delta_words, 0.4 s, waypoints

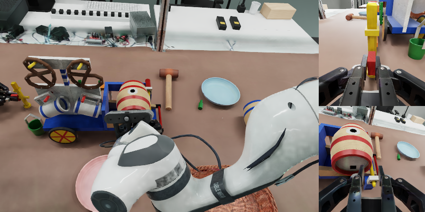R 9 547 420, 17 44 88, 96 -26 -6, 29. L -527 687 598, 98 19 12, 12 1 -99, 12. Camera 745, 8 75 66, 99 -10 0

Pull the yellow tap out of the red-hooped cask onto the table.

R right 0 close 1 L left 2 down 4 near 1 tipaway 1 close 12
